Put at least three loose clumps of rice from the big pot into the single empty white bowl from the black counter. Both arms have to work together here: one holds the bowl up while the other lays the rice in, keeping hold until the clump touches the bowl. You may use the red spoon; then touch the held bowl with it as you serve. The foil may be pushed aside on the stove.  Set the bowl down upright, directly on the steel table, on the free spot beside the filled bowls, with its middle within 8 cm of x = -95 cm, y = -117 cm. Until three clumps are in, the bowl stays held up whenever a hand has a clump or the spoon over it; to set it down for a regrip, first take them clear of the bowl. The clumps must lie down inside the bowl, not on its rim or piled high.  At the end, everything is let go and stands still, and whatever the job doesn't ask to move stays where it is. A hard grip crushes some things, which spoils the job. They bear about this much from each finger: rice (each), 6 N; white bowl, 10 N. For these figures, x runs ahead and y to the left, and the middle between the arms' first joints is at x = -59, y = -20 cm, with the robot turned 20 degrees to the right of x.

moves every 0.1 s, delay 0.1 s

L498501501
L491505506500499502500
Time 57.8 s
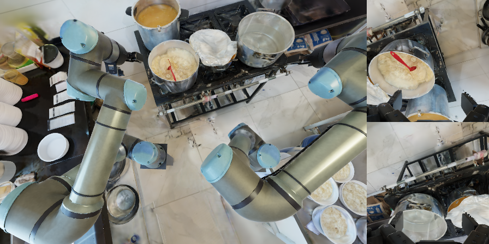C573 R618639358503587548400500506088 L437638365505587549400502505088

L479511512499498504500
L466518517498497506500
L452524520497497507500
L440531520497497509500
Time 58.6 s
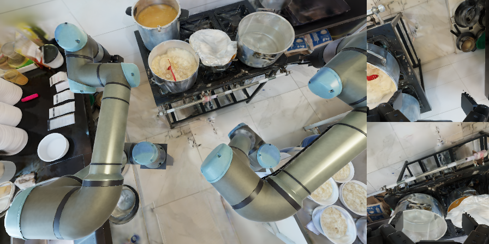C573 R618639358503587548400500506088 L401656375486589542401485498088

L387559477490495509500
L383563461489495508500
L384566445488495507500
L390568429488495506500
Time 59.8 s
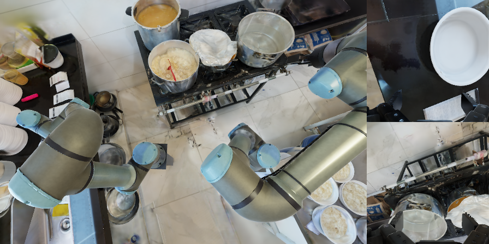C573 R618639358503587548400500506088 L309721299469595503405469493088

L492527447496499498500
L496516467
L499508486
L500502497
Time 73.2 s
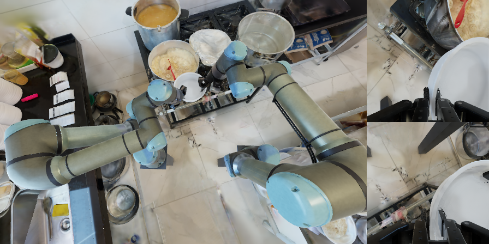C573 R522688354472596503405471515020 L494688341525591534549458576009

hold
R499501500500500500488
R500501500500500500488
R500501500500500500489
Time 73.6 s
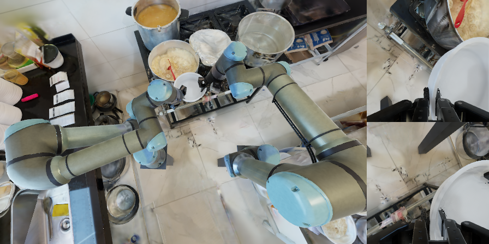C573 R522688353472596503405471515015 L494688341525591534549458576009

hold
hold
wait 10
R500500500500500503500
R499499500501500507500
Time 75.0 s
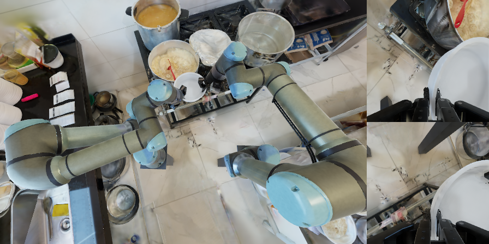C573 R522688353471596503405471515009 L494688341525591534549458576009

R499499500501500509500
R499498500502500508500
R500499500501500506500
R500499500501500505500
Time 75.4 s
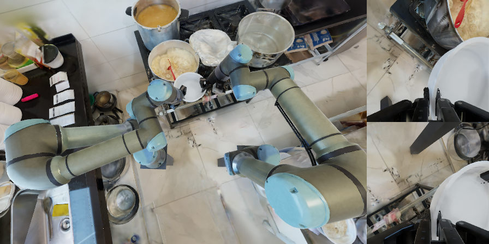C573 R522688353463593504408462514009 L494688341525591534549458576009

R500499501501500505500
R500499501501500504500
hold
hold
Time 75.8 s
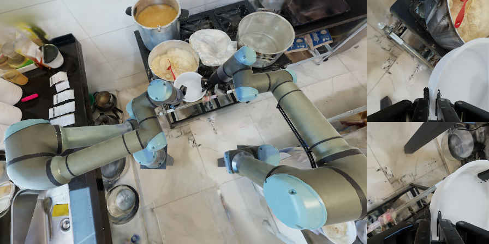C573 R522688354458590505411457514009 L494688341525591534549458576009

hold
hold
L500500500500500500534
L500500500500500500534
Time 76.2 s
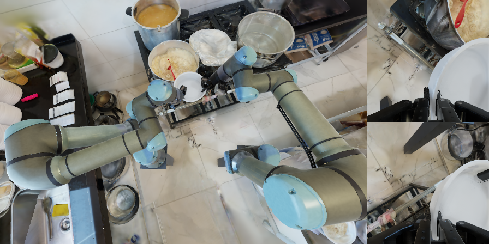C573 R522688354457590505411457514009 L494688341525591534549458576010

L500500500500500500533
L500500500500500500521
L500500500500500500509
hold
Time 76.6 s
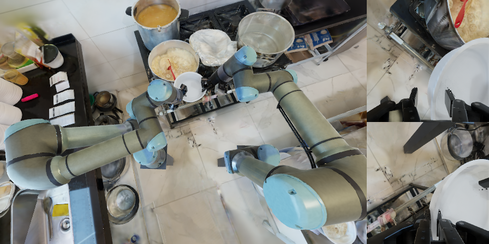C573 R522688354457590505411457514009 L494688341525591534549458576044

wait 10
R504515508500501499500
R514549523501502498500
R524581533501503496500
R523577527501503496500
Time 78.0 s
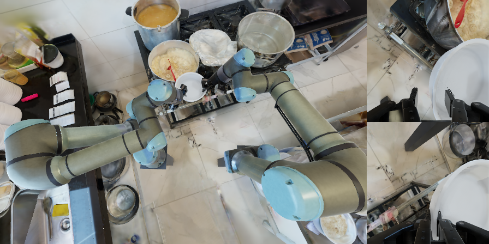C573 R525698358459591506410458515009 L494688341525591534549458576044

R513542513500502498500
R504512503
hold
hold
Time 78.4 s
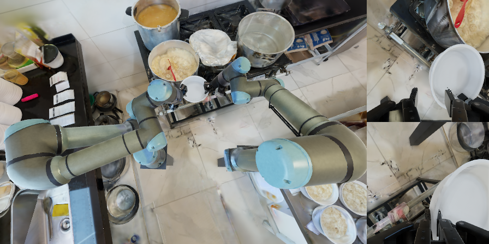C573 R529713363461592508410460517009 L494688341525591534549458576044

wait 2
L500497502500500501500
L501491507499500503500
L503481516497500505500
L504474526496499507500
L505469536494499509500
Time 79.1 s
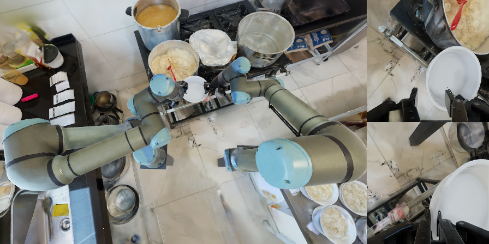C573 R529713363461592508410460517009 L494684344521592532551462577044

L505469546493499510500
L504470556491499510500
L501476563490498509500
L497481569488498508500
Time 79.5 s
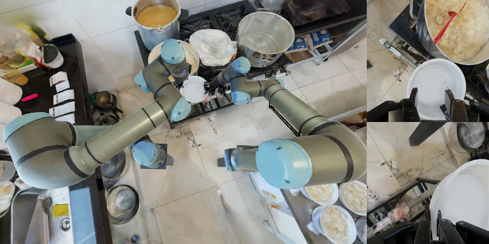C573 R529713363461592508410460517009 L496673361509597523554476581044

L492489572488498507500
L487496572488499505500
L483502566490499503500
L481505557491499502500
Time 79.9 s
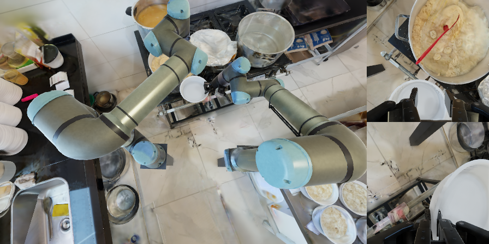C573 R529713363461592508410460517009 L493669386501600508554492584044

L483506544493499501500
L488505528495499500500
L494502512
L498500503
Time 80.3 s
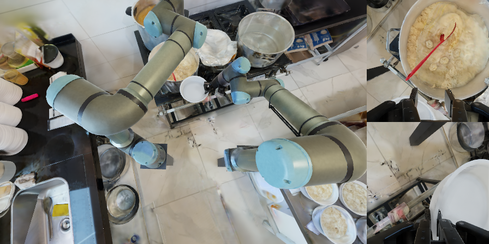C573 R529713363461592508410460517009 L487671401500600500553500585044

hold
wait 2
L504503516
L513515550
L520529581
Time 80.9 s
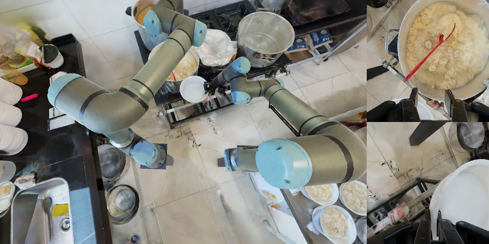C573 R529713363461592508410460517009 L488672404500600500552500585043

L517532576
L508519541
L502506511
hold
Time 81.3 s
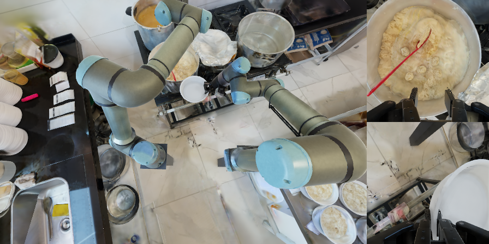C573 R529713363461592508410460517009 L493680426500600500552500585044

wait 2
L500501500500499500500
L500505501500496500500
L500510501499492501500
L500518501498487501500
L499524501497483501500
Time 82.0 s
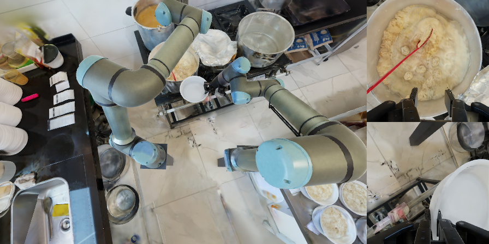C573 R529713363461592508410460517009 L493682426500600499547500588043

L499528501497479500500
L498532501496476501500
L498535500496473501500
L498538500495471502500
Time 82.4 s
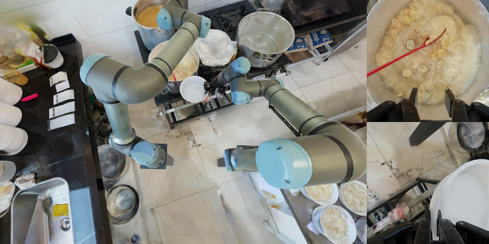C573 R529713363461592508410460517009 L493691427500600496522504597044

L497539499495470502500
L497540498495469503500
L496541497495469503500
L496541496495469504500
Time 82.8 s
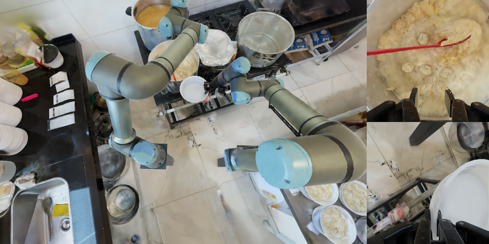C573 R529713363461592508410460517009 L492705426500600490485510598044

L495540496495469504500
L495538495495470504500
L495536495495472504500
L495534494496474504500
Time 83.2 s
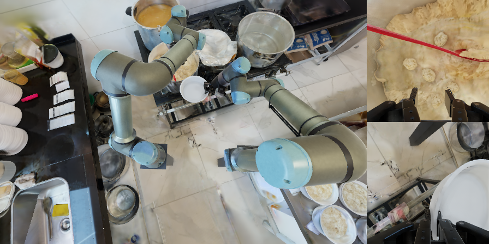C573 R529713363461592508410460517009 L490718425500599484448514585044

L496530494496477504500
L496526494497480504500
L497521495497484503500
L497517496498488503500
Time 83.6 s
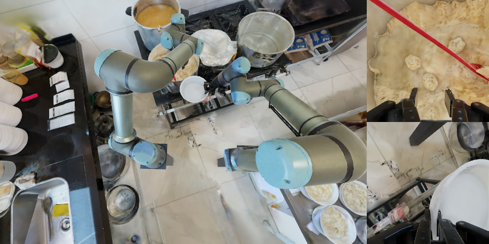C573 R529713363461592508410460517009 L489728423501598480427514566044

L498511497498492501500
L498506499499496501500
L499503499
L499502499
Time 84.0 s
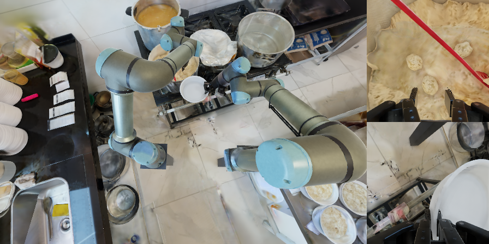C573 R529713363461592508410460517009 L489731423501598479420514559043

L500502499
L500502499
hold
hold
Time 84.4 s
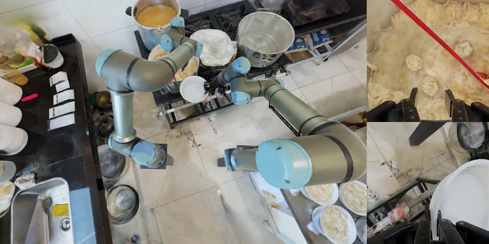C573 R529713363461592508410460517009 L488732422501598479420514559043

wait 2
L500506498
L499512497
L499516495
L500515496499501500500
L500514496
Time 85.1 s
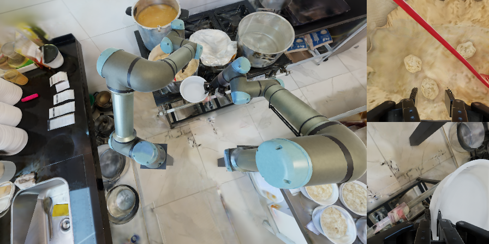C573 R529713363461592508410460517009 L488736421501598479420514559043

L500513497
L500511497
L500510497
L501508497
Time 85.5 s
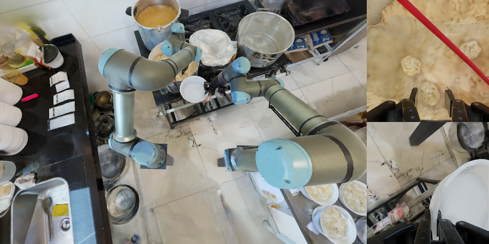C573 R529713363461592508410460517009 L488740420500598478421514559043

L501506498
L501505498
L500504499
L500504499
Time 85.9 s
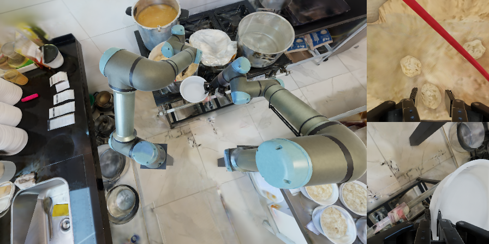C573 R529713363461592508410460517009 L489742420501598478421514559043

L499503499499500500481
L500500500500500500481
L500500500500500500483
L500497501
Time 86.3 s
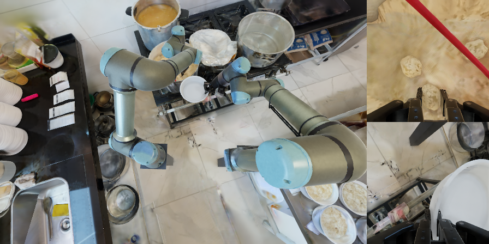C573 R529713363461592508410460517009 L489743419501597478421514559026

L500498500
L500498500
L500498500500500500519
L500498501500500500519
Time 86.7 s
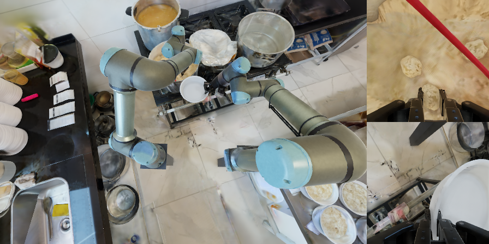C573 R529713363461592508410460517009 L489743419501597478421514559025

L500498500500500500518
L500499501501500500506
hold
hold
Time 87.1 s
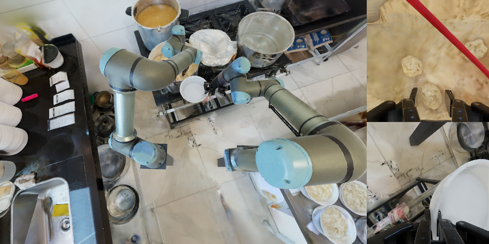C573 R529713363461592508410460517009 L489742419501598478421514559044

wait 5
L500494501
L500488502
L500483504
L500482505
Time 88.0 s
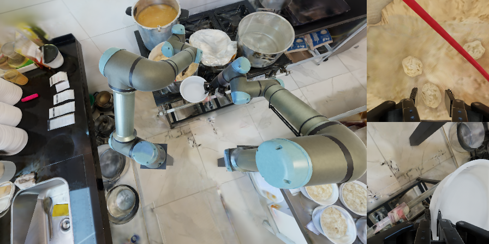C573 R529713363461592508410460517009 L489740420500598478421514559043

L500482505
L501482505
L501482505
L500486504
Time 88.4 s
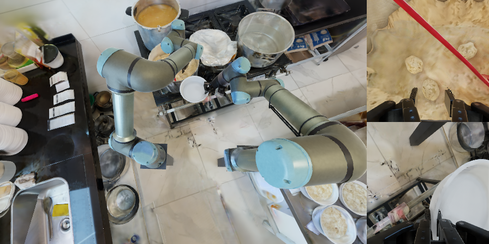C573 R529713363461592508410460517009 L489734421500598478421514559043

L500492502
L500497501
L501498501
L501498501
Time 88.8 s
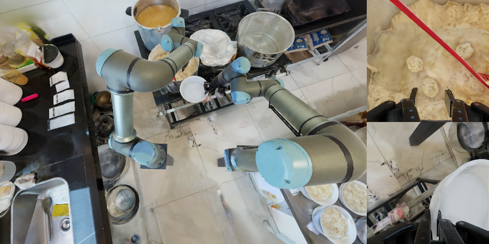C573 R529713363461592508410460517009 L489732422500598478421514559043

hold
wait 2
L500506498
L500512497
L499517496499500500500
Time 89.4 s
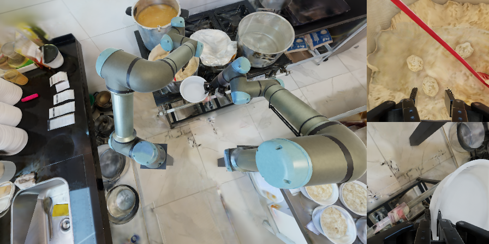C573 R529713363461592508410460517009 L489732422501598479421514559043

L499517496
L499517495
L499515496
L500515496
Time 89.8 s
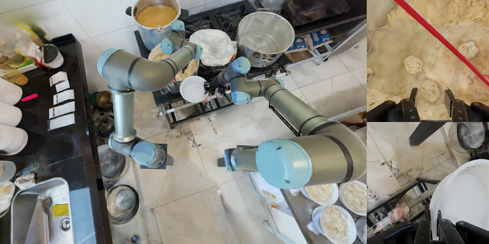C573 R529713363461592508410460517009 L488737421501598478421514559043

L500513497
L500511497
L500508497
L500508497
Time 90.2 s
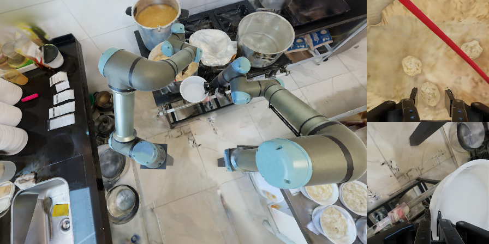C573 R529713363461592508410460517009 L488740420501598478421514559043

L500507497
L500506498
L500504498499500500481
L500504499499500500481
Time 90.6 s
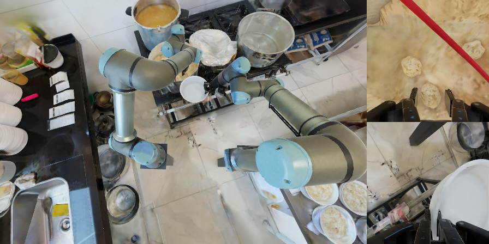C573 R529713363461592508410460517009 L488741420501598478421514559043

L500504499499500500482
L499503500
hold
hold
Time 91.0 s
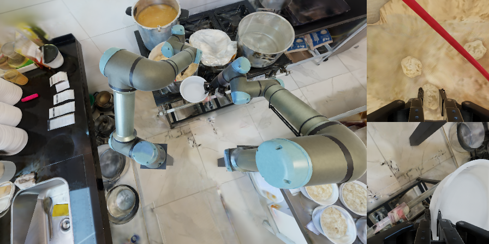C573 R529713363461592508410460517009 L488742419501597477421515559024

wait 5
L500494501
L500488503
L500483504
L501481505
L500487503
L500492501
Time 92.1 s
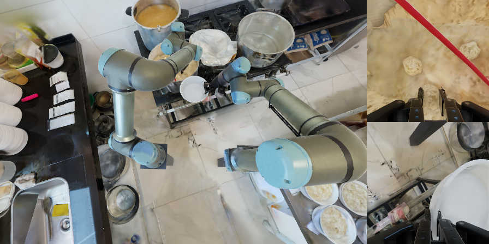C573 R529713363461592508410460517009 L488738420501597477421515559024

L500497500
L500498500
hold
hold
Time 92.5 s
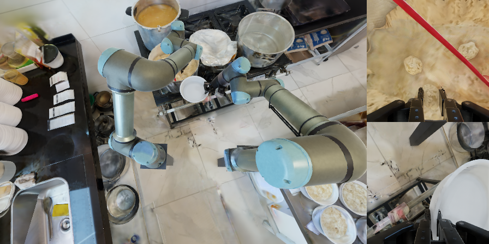C573 R529713363461592508410460517009 L488737421501597477421515559024

L504487494
L511458480503502500500
L518423458505504501500
L520401439508506500500
L515401430508507500500
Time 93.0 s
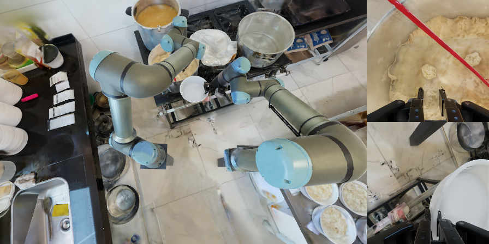C573 R529713363461592508410460517009 L493720412500598481423512562024

L507418433507506499500
L502446452505504500500
L500476477
L500495494
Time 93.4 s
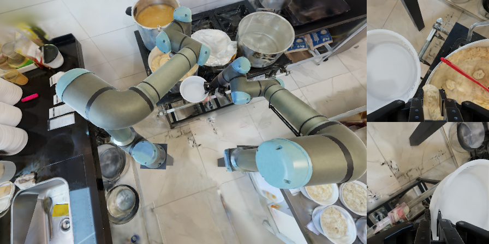C573 R529713363461592508410460517009 L496693391499599489427507568024

hold
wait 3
L503502494501501500500
L510507476503502500500
L517514452505505500500
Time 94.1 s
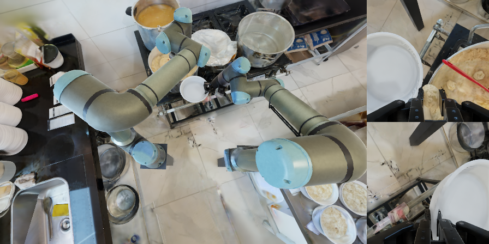C573 R529713363461592508410460517009 L496693389499599490427506568024

L519520435507506500500
L515524431508507499500
L509524439508505499500
L504517458505504499500
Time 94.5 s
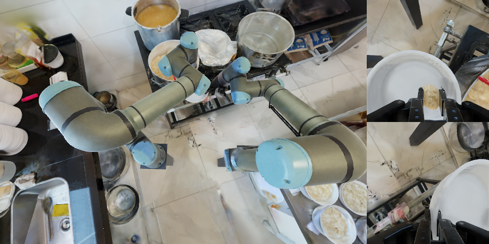C573 R529713363461592508410460517009 L502700367499600498432501574024

L501508481502502499500
L500501496
hold
hold
